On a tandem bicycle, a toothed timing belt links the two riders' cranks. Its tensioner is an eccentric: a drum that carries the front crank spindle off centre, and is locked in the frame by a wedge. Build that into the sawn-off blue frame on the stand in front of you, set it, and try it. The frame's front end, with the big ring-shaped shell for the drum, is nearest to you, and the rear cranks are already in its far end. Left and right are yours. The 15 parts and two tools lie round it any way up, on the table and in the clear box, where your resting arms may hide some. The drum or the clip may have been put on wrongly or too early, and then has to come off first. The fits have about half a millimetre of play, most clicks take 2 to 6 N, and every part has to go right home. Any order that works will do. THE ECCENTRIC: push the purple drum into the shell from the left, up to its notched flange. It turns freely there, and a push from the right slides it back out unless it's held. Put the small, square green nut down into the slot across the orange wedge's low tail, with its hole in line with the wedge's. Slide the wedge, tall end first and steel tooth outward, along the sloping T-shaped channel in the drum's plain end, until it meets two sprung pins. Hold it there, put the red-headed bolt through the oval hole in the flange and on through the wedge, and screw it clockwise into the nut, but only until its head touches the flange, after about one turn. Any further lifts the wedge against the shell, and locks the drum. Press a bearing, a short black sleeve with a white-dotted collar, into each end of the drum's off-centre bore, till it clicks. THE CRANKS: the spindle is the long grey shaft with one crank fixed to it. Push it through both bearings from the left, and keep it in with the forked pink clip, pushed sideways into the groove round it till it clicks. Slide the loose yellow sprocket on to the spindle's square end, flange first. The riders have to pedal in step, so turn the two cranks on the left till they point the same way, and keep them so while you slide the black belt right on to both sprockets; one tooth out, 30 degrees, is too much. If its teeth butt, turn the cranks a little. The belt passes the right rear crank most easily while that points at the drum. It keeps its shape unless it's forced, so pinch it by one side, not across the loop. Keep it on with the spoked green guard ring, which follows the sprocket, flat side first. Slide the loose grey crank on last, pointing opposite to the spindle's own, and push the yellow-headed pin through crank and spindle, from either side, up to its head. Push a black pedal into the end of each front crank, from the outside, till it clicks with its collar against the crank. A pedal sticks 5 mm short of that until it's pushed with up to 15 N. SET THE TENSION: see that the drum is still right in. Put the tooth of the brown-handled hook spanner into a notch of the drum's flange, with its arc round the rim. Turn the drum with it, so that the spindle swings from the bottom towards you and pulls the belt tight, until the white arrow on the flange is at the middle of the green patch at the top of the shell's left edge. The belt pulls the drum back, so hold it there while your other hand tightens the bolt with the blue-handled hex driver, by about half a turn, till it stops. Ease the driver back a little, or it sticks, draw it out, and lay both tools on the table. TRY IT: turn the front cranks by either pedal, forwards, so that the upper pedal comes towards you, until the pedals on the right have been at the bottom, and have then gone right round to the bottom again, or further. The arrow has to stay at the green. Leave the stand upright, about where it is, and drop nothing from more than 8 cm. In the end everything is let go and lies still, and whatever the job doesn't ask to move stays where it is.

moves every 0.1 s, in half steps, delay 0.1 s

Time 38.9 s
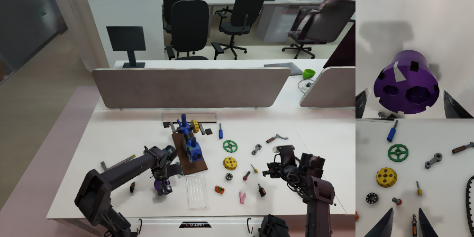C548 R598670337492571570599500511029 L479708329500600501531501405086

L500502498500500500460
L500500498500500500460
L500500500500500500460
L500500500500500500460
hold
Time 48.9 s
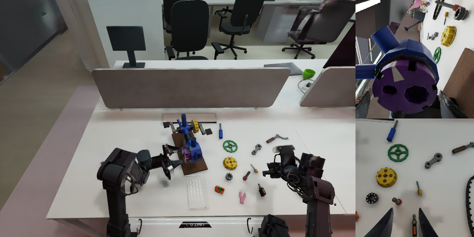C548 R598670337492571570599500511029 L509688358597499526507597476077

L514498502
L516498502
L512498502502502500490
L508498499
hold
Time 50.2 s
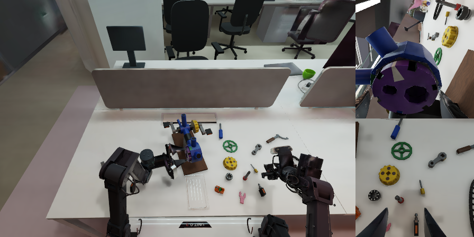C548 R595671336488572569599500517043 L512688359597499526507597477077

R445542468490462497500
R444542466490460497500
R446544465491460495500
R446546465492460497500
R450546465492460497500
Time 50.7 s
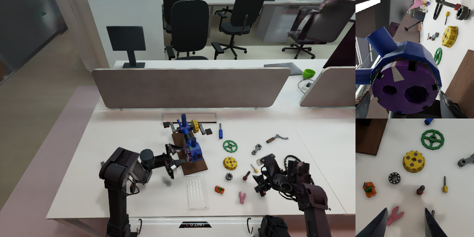C548 R583680329472576558589499545043 L512688359597499526507597477077

R453546467493460497500
R453550467493458497500
R453554469493458497500
R452556477495462497500
R453560483495464497500
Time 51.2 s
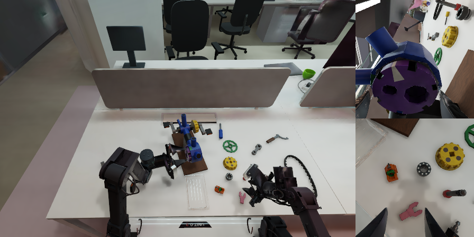C548 R571692321457580542570500571043 L512688359597499526507597477077

R471544492498476498500
R476540502500486498500
R475540506502488498500
R477542507500492498500
R483532509500496498500
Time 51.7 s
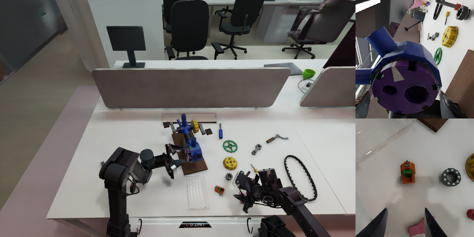C548 R564703319452582531556501583043 L512688359597499526507597477077

R491518507
R493516507
R493518507
R493518507
R493516507
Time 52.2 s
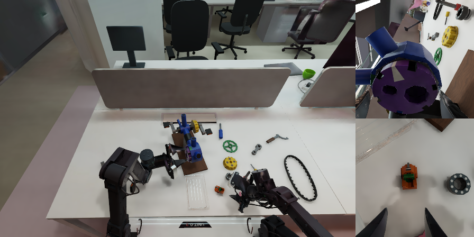C548 R561708320451582530554501584043 L512688359597499526507597477077

R495514505
R495514507
R495516507
R497510505
R498504502
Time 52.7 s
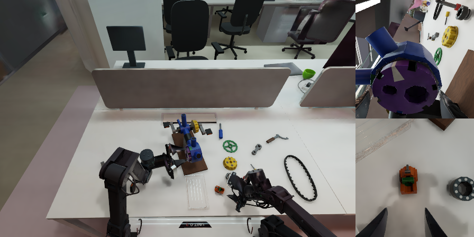C548 R559711321452582530554501584043 L512688359597499526507597477077

hold
R502504500
R502504500
R502504500
hold
hold
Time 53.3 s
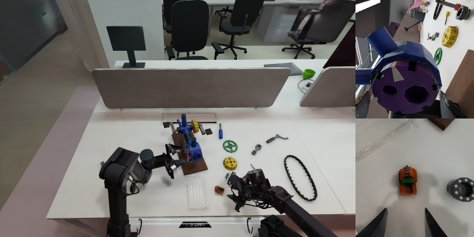C548 R559711322452582530555501584043 L512688359597499526507597477077

hold
R493514507500494500500
R488526512502488500500
R484526514502486502500
R484514513503488504500
R483510511503494504500
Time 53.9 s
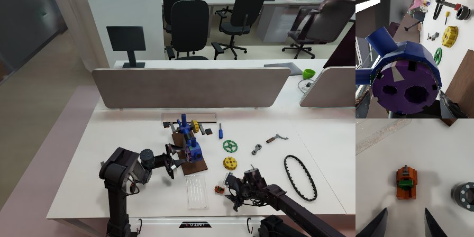C548 R558716323452583527551501586044 L512688359597499526507597477077

R487512506
R488512504
R491510505
R491510507
R491512507
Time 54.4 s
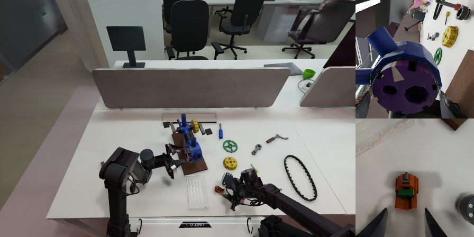C548 R555719325450582527549501587044 L512688359597499526507597477077

R493508505502498500500
R496504503
hold
R500500500500500500460
R500500500500500500460
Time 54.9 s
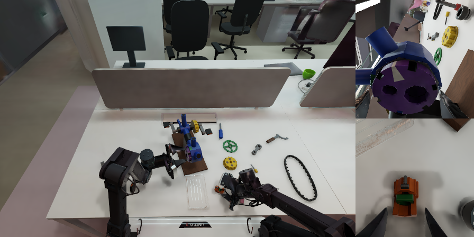C548 R554721325450582527548501588037 L512688359597499526507597477077

R500500500500500500470
R500500500500500500476
R500500500500500500476
R500500500500500500476
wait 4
R500472500
R500446500
R498420500498494500490
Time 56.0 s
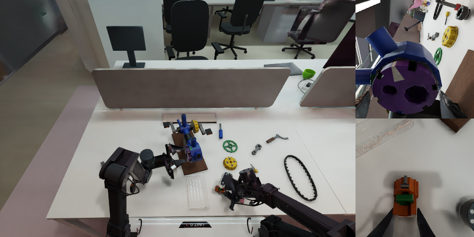C548 R554718326450582528548500588025 L512688359597499526507597477077

R501412496493488497490
R498416500489474496490
R493424505487464494490
R488440514486456498490
R487448520486454504490
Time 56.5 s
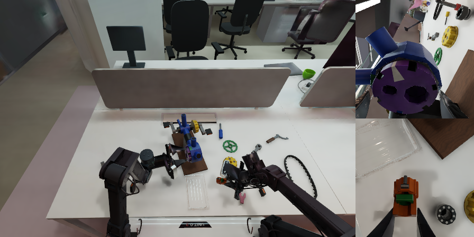C548 R553699329450585516535503594026 L512688359597499526507597477077

R484460529485454510490
R483464537488454516490
R482470545491456522490
R483474551492460527490
R484484557494464531490
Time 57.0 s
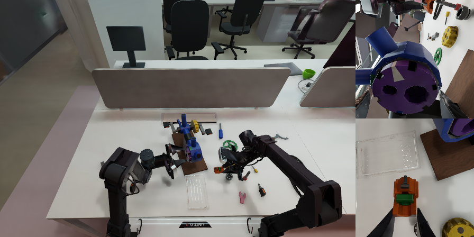C548 R550691341442581492503512599026 L512688359597499526507597477077

R485490561497468535490
R487490538498478527490
R488494540500484528490
R487498550501484532490
R489502546500488530490
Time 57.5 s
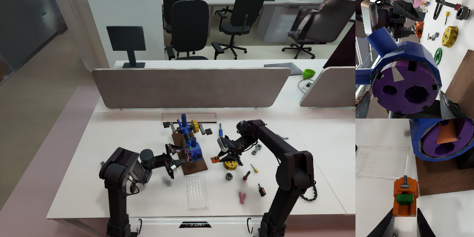C548 R548692355430568479481511598026 L512688359597499526507597477077

R484504543502490530490
R476500546505490532490
R481498533502494526490
R474488516501498520490
R465478507500500516490
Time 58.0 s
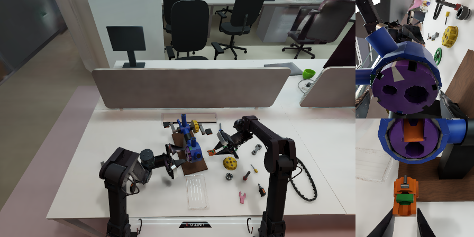C548 R545696367421556476473503596026 L512688359597499526507597477077

R460480506500500514490
R467480499497500510490
R473480496495502509490
R477478493495502507490
R479476493497502507490
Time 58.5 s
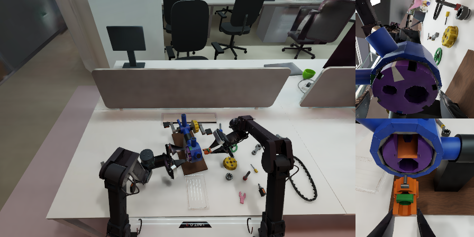C548 R539694367419553476472500596026 L512688359597499526507597477077

R481476493497502507490
R481474493497502507490
R482476490495502507490
R485478492495502507490
R491480493497502507490
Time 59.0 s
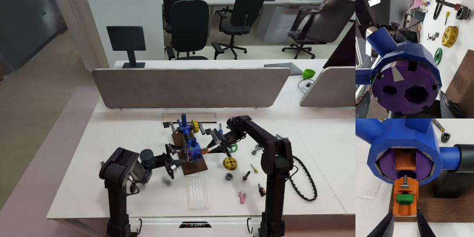C548 R536693367419553476472500596026 L512688359597499526507597477077

R495482495497502505490
R495482495497502505490
R495484495497502505490
R495484495497502507490
R497486494
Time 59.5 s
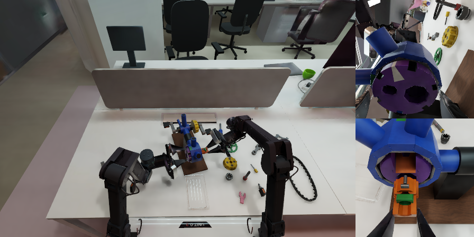C548 R535692367418552476473501596026 L512688359597499526507597477077

R497492496
R500496498
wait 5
R498496500502500500490
R494492499504500499490
R492492499
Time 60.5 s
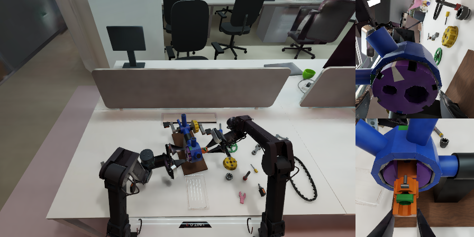C548 R534690366417550476473501596026 L512688359597499526507597477077

R492498499
R494502499
R494500499
R492502499
R492504501
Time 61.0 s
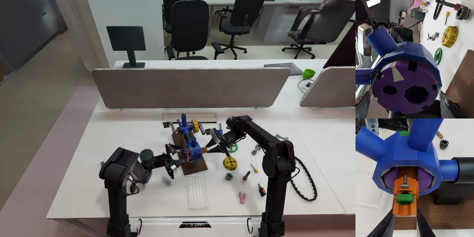C548 R533689365417550477474501596026 L512688359597499526507597477077

R492506499
R490508499
R486502498
R485496496
R490498497
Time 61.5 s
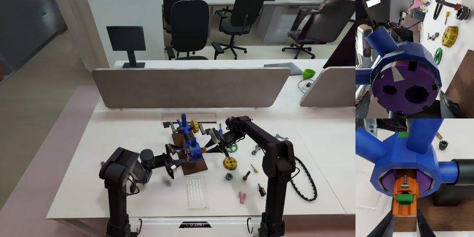C548 R532689366416550477474500596026 L512688359597499526507597477077

R494500499
hold
hold
hold
hold
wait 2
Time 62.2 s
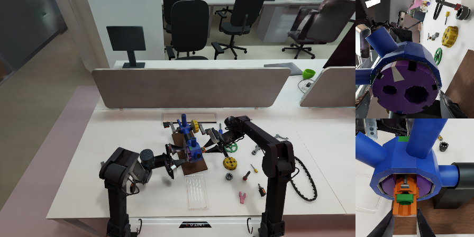C548 R531689365416550477473500596026 L512688359597499526507597477077

hold
hold
R502504500
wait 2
R493498497
R485494494
R485494494
R485494494
R487494496498500502490
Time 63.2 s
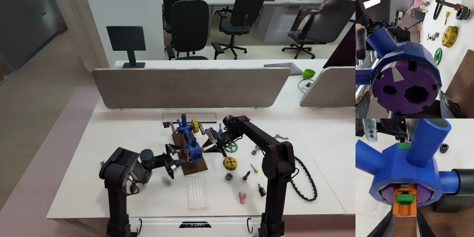C548 R529688365417551477473499596026 L512688359597499526507597477077

R485492494
R489494496
R489494496
R489492494
R489494496
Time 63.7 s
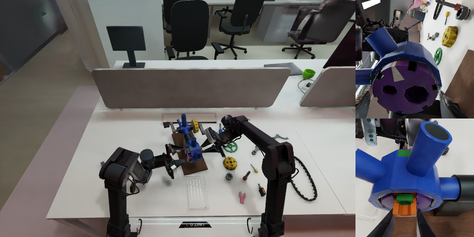C548 R527686364417551477473499596026 L512688359597499526507597477077

R493496497
R495496497
R495496497
R495496497
R495496497
R495496497
R495496497
R495496497
R495496497
R495496497
R496496499
R496496499
R500498498
R502502500500500500490
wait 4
L500498500500502500514
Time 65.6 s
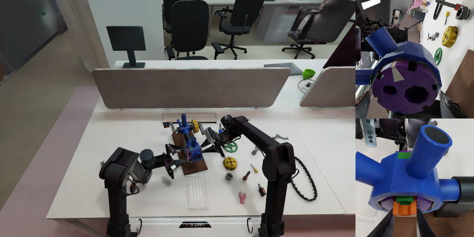C548 R526686364417551478473499596026 L512688359597499526507597477077

L500500500500502500510
L500500500500500500509
R504502501 L494504501
R504502501 L494506501
R504502501 L494506501
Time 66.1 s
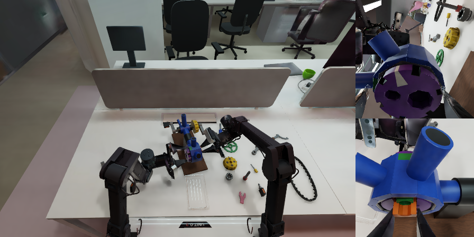C548 R526686364417551477473499596026 L513687359597498524507597479086

R504502501 L496506501
R504502501 L483506496
R504502501 L471506492
R504502501 L471504492
R504502501 L476502491
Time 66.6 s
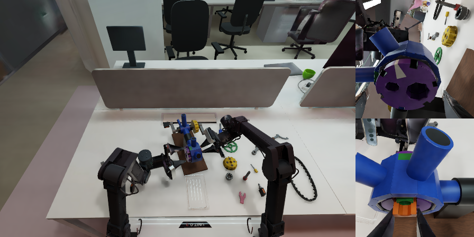C548 R526686364417551477473499596026 L509688358597499526507597478086

R504502501 L481502493
L481502495
L483500494
L483502494
L485502494
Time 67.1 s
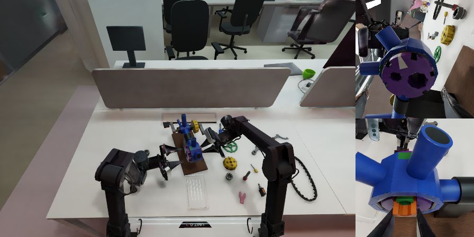C548 R526686364417551477473499596026 L505688357597498525507597478086

L487502494
L491502495
L495502497
hold
hold
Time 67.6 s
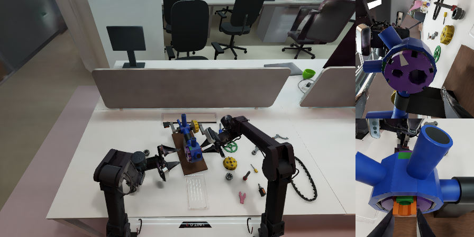C548 R526686364417551477473499596026 L503688357597498525507597479086

hold
hold
hold
L486496488496502501460
L474490476494504503460
L481478456486508502460
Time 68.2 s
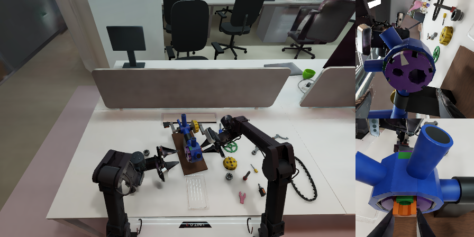C548 R526686364417551477473499596026 L501687355597499525507597477065

L498472444478510501475
L519476439468508501487
L534486442460504502495
L544498453456498502500
L547504465454494503500
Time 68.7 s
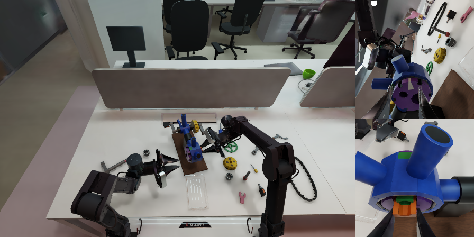C548 R526686364417551477473499596026 L503680342598503518505591459030

L552508470454488505500
L555510474454486505500
L557512473456482506500
L559512473458480506500
L558506469462478506500
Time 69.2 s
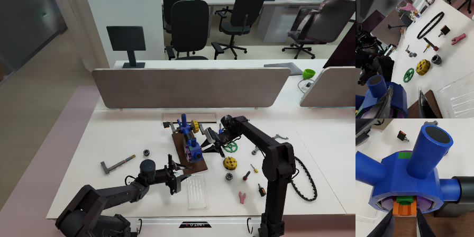C548 R526686364417551477473499596026 L517681332596513523506573432030

L558504467462476506500
L555498462464474505500
L553496460466470503500
L533496477478478501500
L533494479478478499500
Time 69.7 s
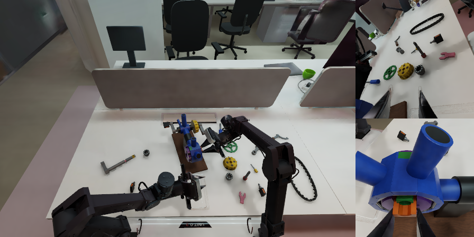C548 R526686364417551477473499596026 L530681321592524532515552416030

L546490471475474498500
L539490474481480497500
L543496488481478493500
L557498492476476491500
L547494489482482490500
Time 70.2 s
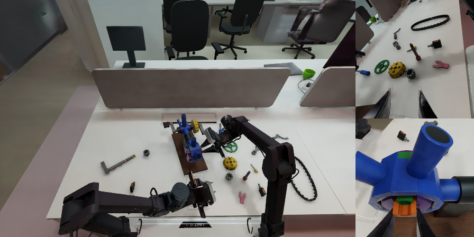C548 R526686364417551477473499596026 L540681316586530541529538412030

L547498505482484487500
L559512516482484485500
L563512515482484485500
L560516522483486482500
L559522530485488482500
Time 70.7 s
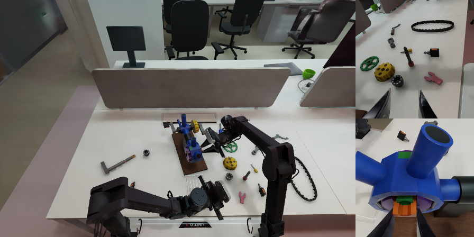C548 R526686364417551477473499596026 L553686316584530546541521411030

L556530534486490484500
L550530539487492484500
L549532543487494484500
L542534540490494485500
L538532541492496485500
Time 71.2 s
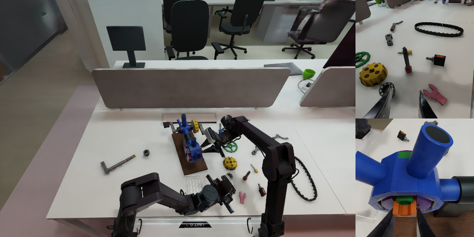C548 R526686364417551477473499596026 L564696325583528549549507413030

L538528541494496487500
L528516526497498490500
L529504520499500494500
L537498517
L537500519
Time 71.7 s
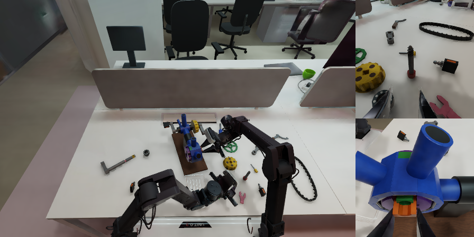C548 R526686364417551477473499596026 L571702332583526550551500414030

L522506513
L518506510
L519502507
L520502509
L517502508
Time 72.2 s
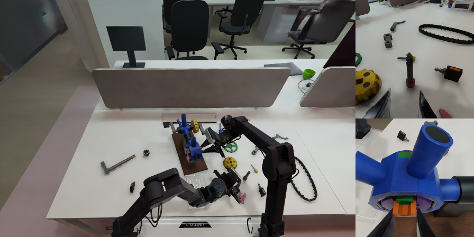C548 R526686364417551477473499596026 L576703335583525549551500414030

L515504508
L515504508
L516502510
L511500506
L507498503
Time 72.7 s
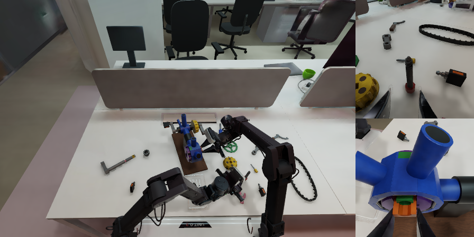C548 R526686364417551477473499596026 L579704337583526549551500414030

L504498499
L504498499
L504498499
L504498499
L504498499
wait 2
